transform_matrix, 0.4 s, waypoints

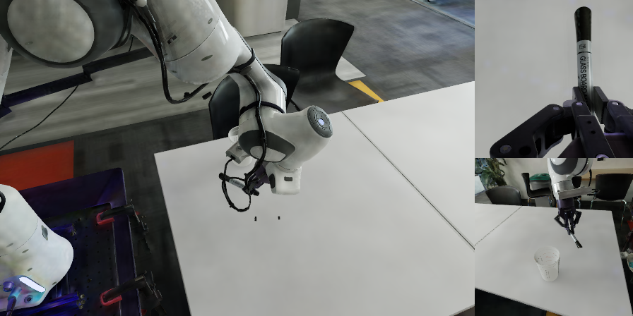R 524 49 88, -25 38 -89, 84 54 -1, 15. Camera 297 -445 761, 26 65 -71, 93 -36 1
matrix: -0.473 0.844 -0.254 0.524 0.756 0.536 0.375 0.049 0.453 -0.014 -0.891 0.088; gripper: 0.015

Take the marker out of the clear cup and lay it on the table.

matrix: -0.436 0.849 -0.299 0.514 0.700 0.528 0.480 0.029 0.565 0.000 -0.825 0.047; gripper: 0.000
